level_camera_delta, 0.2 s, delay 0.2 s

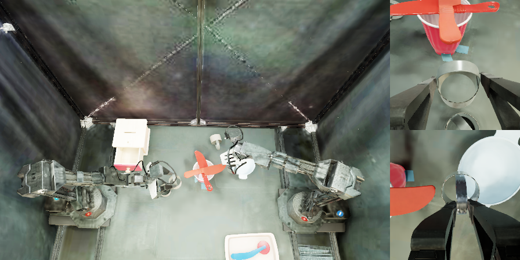R 177 1091 393, -3 99 15, 97 0 24, 12. L -96 1114 318, 84 51 16, 23 -8 -97, 51. Camera 1233, 0 89 45, 100 0 0

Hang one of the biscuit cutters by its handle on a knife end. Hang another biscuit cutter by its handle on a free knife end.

R487503496500502500488 L514496509498499500489
